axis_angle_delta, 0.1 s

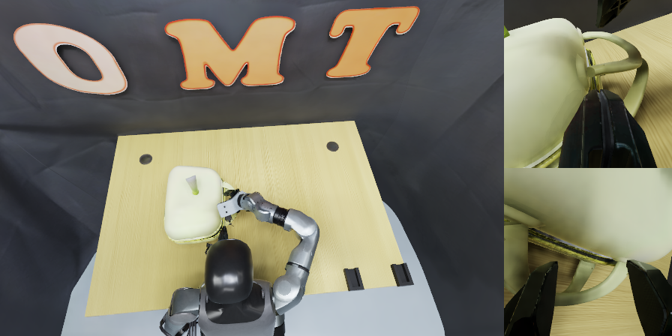R 360 33 166, 39 57 -73, 76 26 60, 45. L 264 49 115, 100 -10 0, -9 -94 -33, 0. Camera -84 -29 1156, 50 -3 -86, -5 -100 1

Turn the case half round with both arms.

right position: 0.7 -0.7 -0.5; rotation: -0.87 -0.20 0.45 6.9; gripper: 4.5
left position: 0.0 0.0 0.0
